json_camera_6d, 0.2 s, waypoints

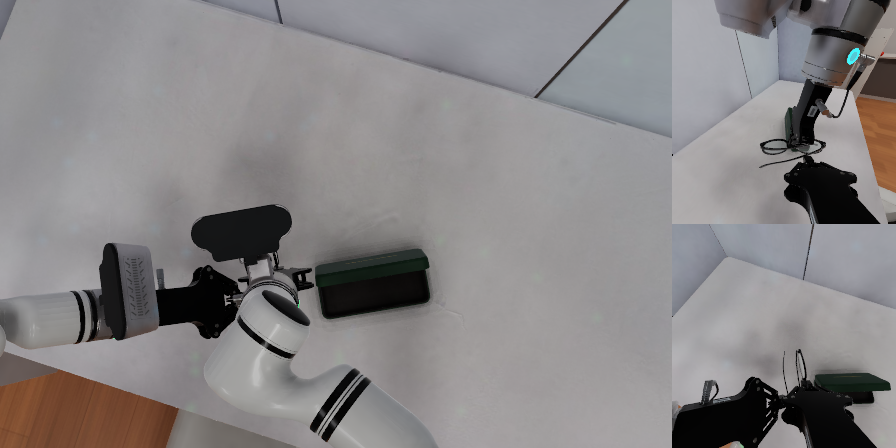R -75 66 874, -5 -10 99, 99 -14 3, 3. L -117 96 873, 77 -3 64, 14 98 -11, 0. Camera 1004, -2 -11 -99
{"right": {"position": [-0.075, 0.066, 0.874], "rotation": [-0.136, -0.985, -0.102, 0.990, -0.140, 0.032], "gripper": 0.003}, "left": {"position": [-0.117, 0.096, 0.873], "rotation": [0.629, -0.174, -0.758, 0.137, 0.984, -0.112], "gripper": 0.000}}

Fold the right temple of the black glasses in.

{"right": {"position": [-0.075, 0.066, 0.874], "rotation": [-0.141, -0.985, -0.098, 0.989, -0.144, 0.027], "gripper": 0.000}, "left": {"position": [-0.114, 0.086, 0.874], "rotation": [0.621, -0.178, -0.764, 0.138, 0.983, -0.117], "gripper": 0.000}}
